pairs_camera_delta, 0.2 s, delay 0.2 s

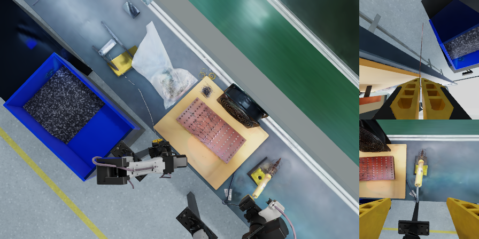R 308 341 1100, 30 -29 91, 73 68 -2, 94. L -107 107 1374, -23 -47 85, -97 19 -15, 1. Camera 1415, 0 -6 -100

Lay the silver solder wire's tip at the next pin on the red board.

R: position x=+0 y=+0 z=+0 | L: position x=+22 y=-5 z=-31 rotation rx=-16.7 ry=+11.0 rz=-10.2 grip=-1
